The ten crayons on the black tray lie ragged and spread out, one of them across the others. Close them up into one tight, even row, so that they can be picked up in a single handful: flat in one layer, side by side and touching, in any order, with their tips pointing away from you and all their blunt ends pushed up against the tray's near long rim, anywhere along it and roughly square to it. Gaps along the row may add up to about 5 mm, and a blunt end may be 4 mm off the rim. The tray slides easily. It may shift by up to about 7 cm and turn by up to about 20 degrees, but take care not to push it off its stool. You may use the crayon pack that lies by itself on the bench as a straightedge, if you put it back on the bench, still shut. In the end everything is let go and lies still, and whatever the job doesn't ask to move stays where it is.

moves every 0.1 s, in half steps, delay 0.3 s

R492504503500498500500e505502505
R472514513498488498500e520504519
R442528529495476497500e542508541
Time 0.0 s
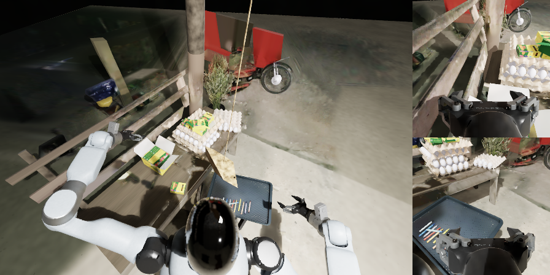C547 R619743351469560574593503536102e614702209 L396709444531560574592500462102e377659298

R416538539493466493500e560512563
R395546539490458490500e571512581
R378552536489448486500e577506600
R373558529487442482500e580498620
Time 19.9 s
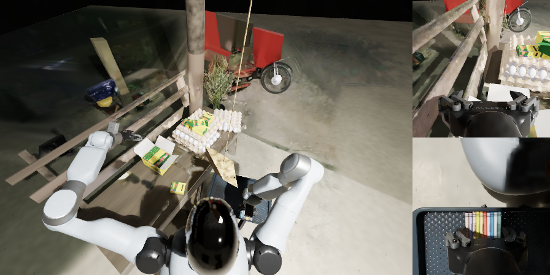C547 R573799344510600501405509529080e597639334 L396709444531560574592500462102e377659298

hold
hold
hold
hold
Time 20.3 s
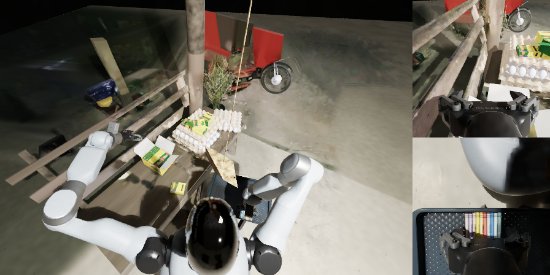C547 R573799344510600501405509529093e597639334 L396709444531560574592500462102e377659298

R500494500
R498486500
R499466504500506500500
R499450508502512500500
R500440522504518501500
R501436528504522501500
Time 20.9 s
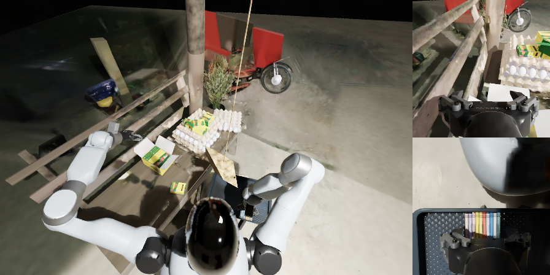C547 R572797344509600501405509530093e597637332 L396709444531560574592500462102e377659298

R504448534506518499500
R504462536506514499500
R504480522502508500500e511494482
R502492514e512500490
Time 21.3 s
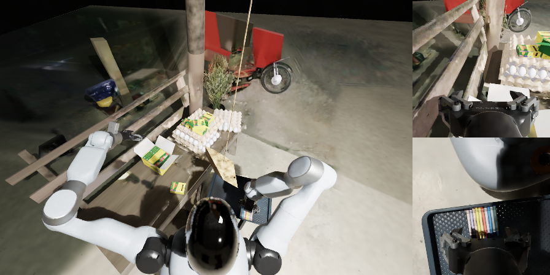C547 R572786346509600500410508543093e598630323 L396709444531560574592500462102e377659298

R499498506
hold
hold
hold
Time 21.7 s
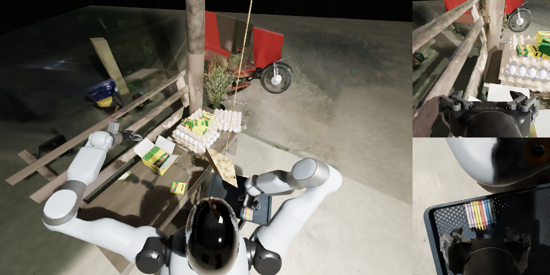C547 R573783350510600501412508547093e599628320 L396709444531560574592500462102e377659298

hold
hold
hold
hold
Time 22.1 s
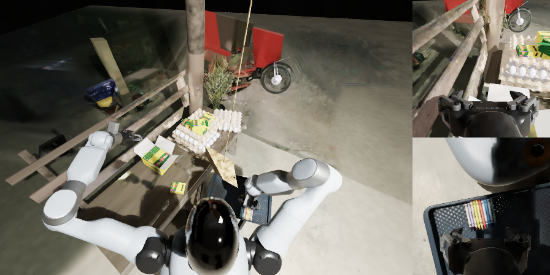C547 R573783350510600501412508547093e599628320 L396709444531560574592500462102e377659298

hold
hold
hold
hold
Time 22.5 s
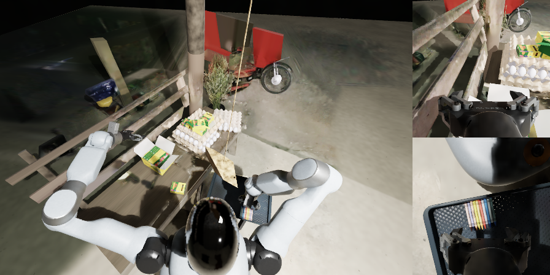C547 R573783350510600501412508547093e600628320 L396709444531560574592500462102e377659298

hold
hold
hold
hold
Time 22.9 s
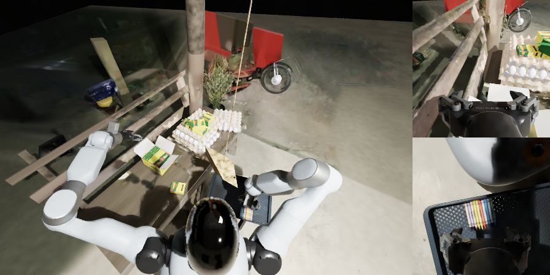C547 R573783350510600501412508547093e600628320 L396709444531560574592500462102e377659298

done
